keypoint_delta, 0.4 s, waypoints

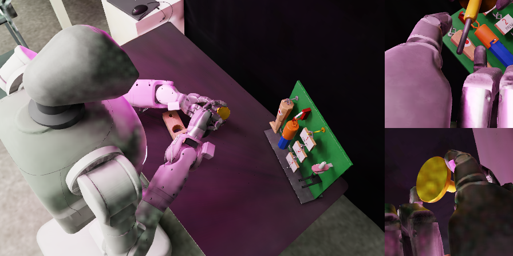R 116 950 621, 87 30 40, -3 83 -56, 49, tips -53 -67 201, -51 -129 200, -26 -78 97, -6 -81 91, 13 -87 80. L 88 987 677, 52 -60 -61, 60 76 -24, 43, tips -53 72 195, -53 125 195, -28 80 95, -8 83 91, 11 89 81. Camera 1156, 0 86 51, 100 0 0

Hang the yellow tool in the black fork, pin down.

R503495493499539473502463525 L499502503502503499497496502m500500500r500500500
